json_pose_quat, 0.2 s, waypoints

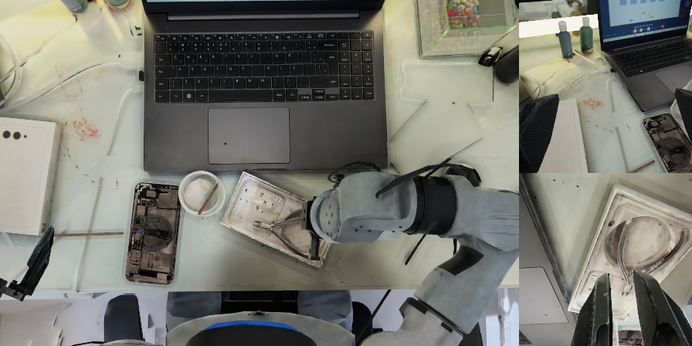R 173 -75 65, 1 16 -99, -100 6 0, 15. L 166 283 188, 89 -37 -28, -37 -93 4, 82. Camera 161 6 862, 9 -1 -100, 0 -100 1
{"right": {"position": [0.173, -0.075, 0.065], "rotation": [0.058, -0.684, 0.725, 0.057], "gripper": 0.015}, "left": {"position": [0.166, 0.283, 0.188], "rotation": [0.131, 0.787, -0.138, 0.587], "gripper": 0.082}}

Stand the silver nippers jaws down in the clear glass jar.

{"right": {"position": [0.170, -0.076, 0.062], "rotation": [0.052, -0.687, 0.722, 0.056], "gripper": 0.016}}
